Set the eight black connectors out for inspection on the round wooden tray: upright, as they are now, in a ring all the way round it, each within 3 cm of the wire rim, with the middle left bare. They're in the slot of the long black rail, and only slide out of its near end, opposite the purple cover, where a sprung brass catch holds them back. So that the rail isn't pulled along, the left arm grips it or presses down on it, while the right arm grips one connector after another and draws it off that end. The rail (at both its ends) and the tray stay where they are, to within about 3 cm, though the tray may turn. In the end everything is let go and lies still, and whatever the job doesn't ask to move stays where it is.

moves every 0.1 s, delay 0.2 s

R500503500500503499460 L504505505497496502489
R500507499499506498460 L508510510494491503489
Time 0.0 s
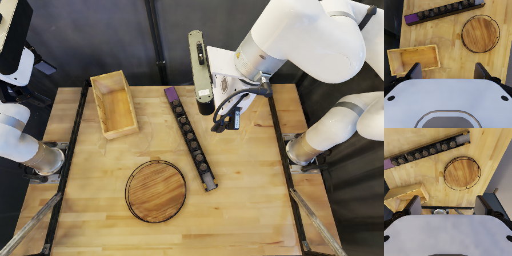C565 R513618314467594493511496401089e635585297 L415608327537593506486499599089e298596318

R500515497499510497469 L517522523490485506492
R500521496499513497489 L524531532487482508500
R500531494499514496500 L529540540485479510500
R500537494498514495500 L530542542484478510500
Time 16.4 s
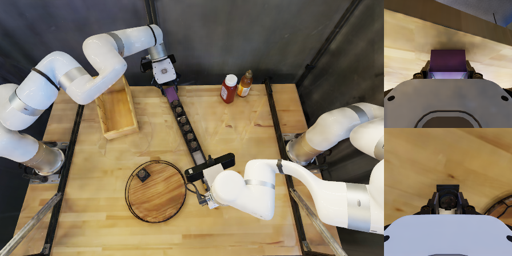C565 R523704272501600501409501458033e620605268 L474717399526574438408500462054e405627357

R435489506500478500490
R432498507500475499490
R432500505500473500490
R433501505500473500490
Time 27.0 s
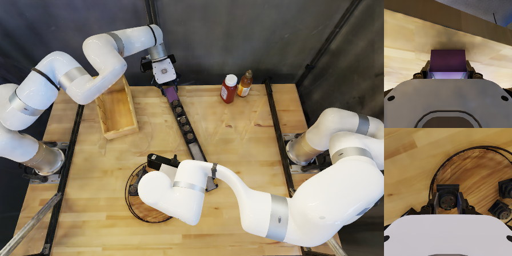C565 R473697270500600500408500539032e579628269 L474717399526574438408500462054e405627357

R444505495501522500490
R465510493501515500490
R482514495500510501490
R495509493500505500490
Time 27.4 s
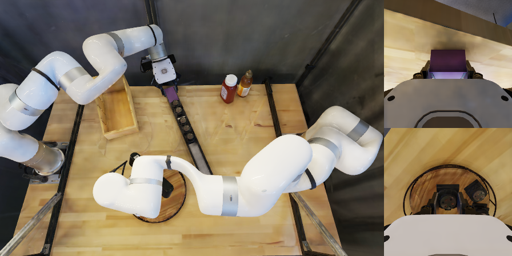C565 R452699269501600500427500568032e558637286 L474717399526574438408500462054e405627357

R499503498
hold
hold
hold
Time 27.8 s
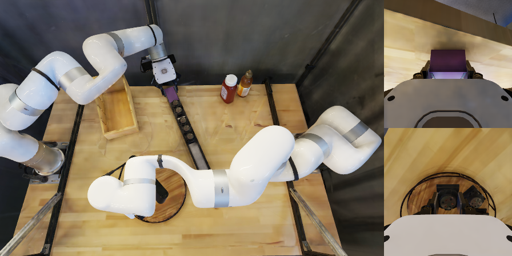C565 R450701267501600500430500571032e553640292 L474717399526574438408500462054e405627357

hold
R500508500
R500515500
R501520500
R500520500
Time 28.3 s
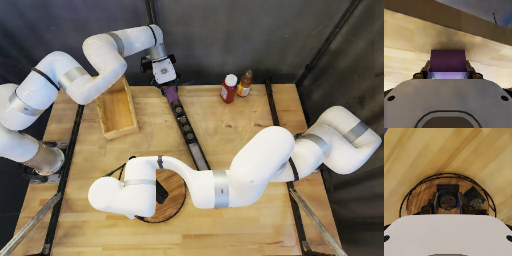C565 R450704267500600500430500571032e553641291 L474717399526574438408500462054e405627357

R500515500
R501509500
R500503500500500500517
R500501500500500500517
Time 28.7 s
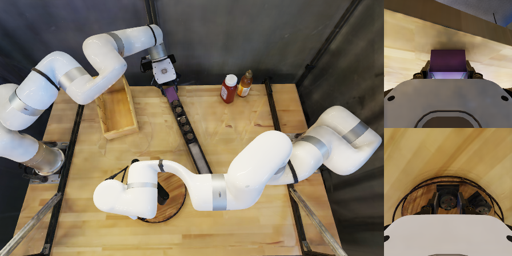C565 R450710267501600500430500571032e553644290 L474717399526574438408500462054e405627357

R500498500500500500515
R500495500500500500505
R500482501
R501470503
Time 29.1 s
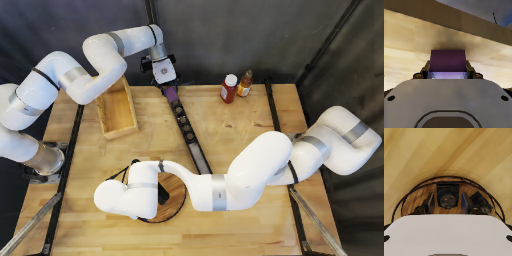C565 R451709267501600501430501571048e555642288 L474717399526574438408500462054e405627357

R511469520499493501500
R523475536499487501500
R535487552500483500500
R539495561500476500500
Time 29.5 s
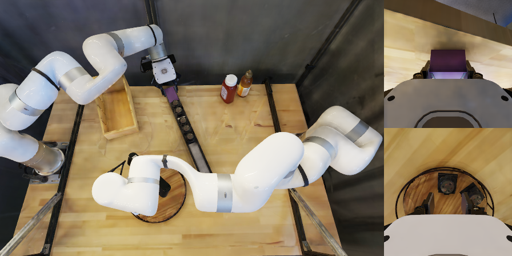C565 R456700273501600500421500561048e560635283 L474717399526574438408500462054e405627357

R543500562499474499500
R542499561499472500500
R541499560500472500500
R542499559500472499500
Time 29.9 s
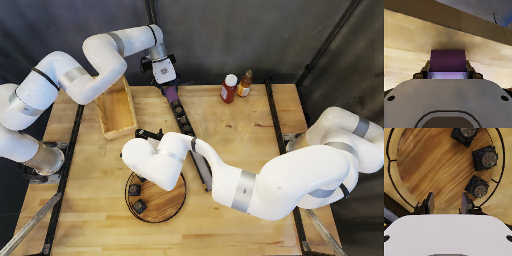C565 R471699298500600501402500520048e573625273 L474717399526574438408500462054e405627357

R542499559499472499500
R542499559499473500500
R540505555499480500500e508488502
R539510552499487500500e503492504
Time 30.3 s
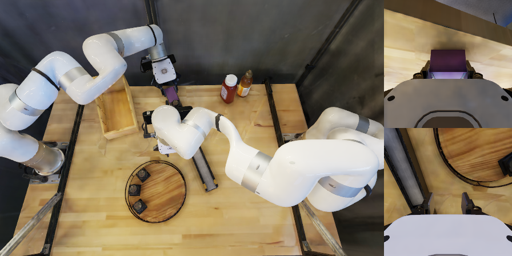C565 R489699325500600501405500470048e580618272 L474717399526574438408500462054e405627357

R526520536500495500500
R514527518
R507526505
R504519501
